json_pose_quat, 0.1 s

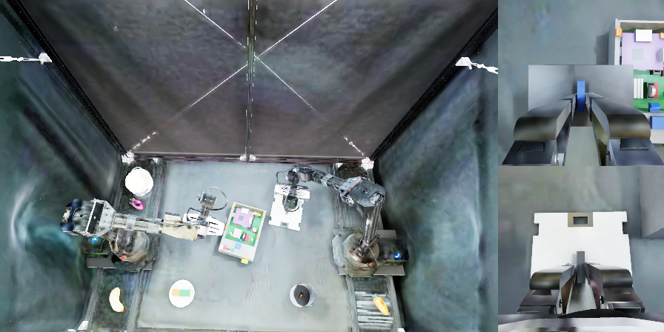R 182 -184 25, -47 9 -88, 21 98 -1, 10. L 79 147 152, 43 -10 -90, -23 -97 0, 7. Camera -227 6 1251, 45 -1 -89, 2 -100 2
{"right": {"position": [0.182, -0.184, 0.025], "rotation": [0.247, -0.105, -0.963, -0.022], "gripper": 0.010}, "left": {"position": [0.079, 0.147, 0.152], "rotation": [0.026, 0.967, -0.114, 0.226], "gripper": 0.007}}

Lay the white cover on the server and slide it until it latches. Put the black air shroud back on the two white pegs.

{"right": {"rotation": [0.247, -0.104, -0.963, -0.023], "gripper": 0.000}, "left": {"position": [0.075, 0.103, 0.157], "rotation": [0.035, 0.966, -0.121, 0.227], "gripper": 0.000}}
